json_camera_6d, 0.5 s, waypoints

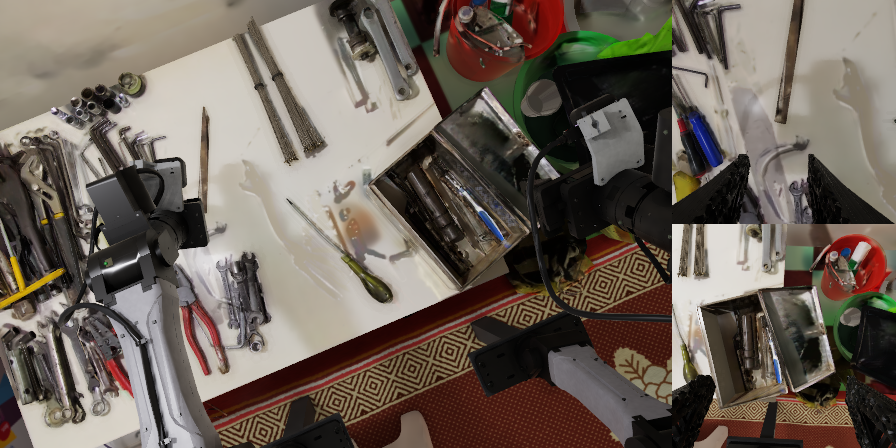R 271 -62 579, -20 -36 91, 90 -43 3, 94. L -239 -16 767, -4 -26 97, 99 -11 1, 43. Camera 874, 0 -7 -100
{"right": {"position": [0.271, -0.062, 0.579], "rotation": [-0.381, -0.826, -0.416, 0.902, -0.431, 0.031], "gripper": 0.094}, "left": {"position": [-0.239, -0.016, 0.767], "rotation": [-0.107, -0.959, -0.261, 0.993, -0.114, 0.012], "gripper": 0.043}}

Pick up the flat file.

{"right": {"position": [0.271, -0.062, 0.579], "rotation": [-0.381, -0.826, -0.416, 0.902, -0.431, 0.031], "gripper": 0.094}, "left": {"position": [-0.242, -0.076, 0.815], "rotation": [0.004, -0.965, -0.264, 1.000, 0.004, 0.001], "gripper": 0.042}}
